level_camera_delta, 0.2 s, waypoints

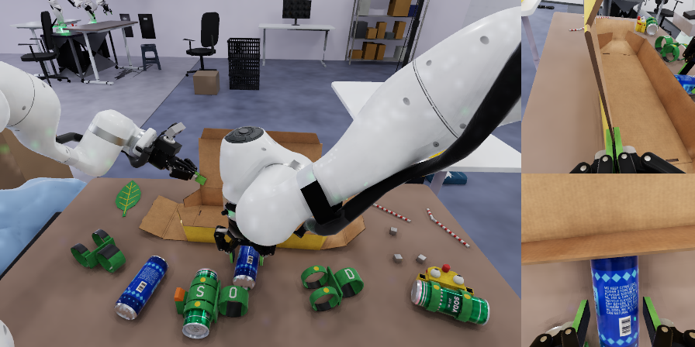R -25 554 483, 1 100 9, 99 0 -10, 66. L -173 499 740, 86 45 -23, -11 -27 -96, 4. Camera 595, 1 54 84, 100 -1 0

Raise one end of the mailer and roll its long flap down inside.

R530451507501501504496 L500500500500500500496
